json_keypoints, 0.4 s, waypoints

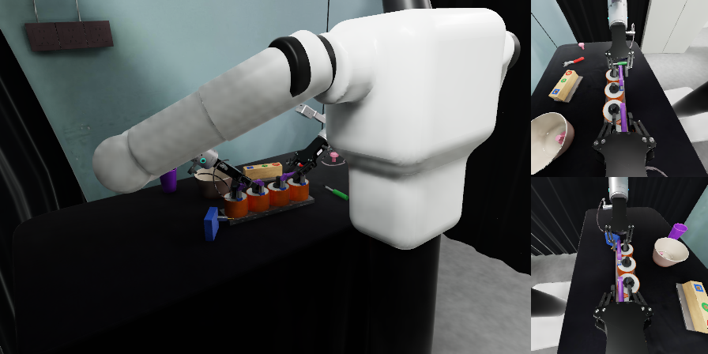R 402 -41 114, 3 79 -61, 100 -2 2, 30. L 408 102 114, -2 -77 -63, -100 4 -2, 30. Camera -438 532 525, 80 -46 -39, -50 -87 -1
{"right": {"points": [399.0, -135.8, 187.7, 377.5, -40.4, 113.8, 427.0, -41.4, 114.8]}, "left": {"points": [409.6, 194.8, 190.4, 382.8, 103.0, 113.7, 432.4, 101.1, 114.7]}}

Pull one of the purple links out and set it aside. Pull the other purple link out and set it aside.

{"right": {"points": [399.2, -135.6, 185.6, 392.0, -40.5, 112.1, 412.0, -40.9, 112.3]}, "left": {"points": [409.6, 193.8, 189.8, 397.4, 101.5, 113.4, 417.4, 100.8, 113.7]}}
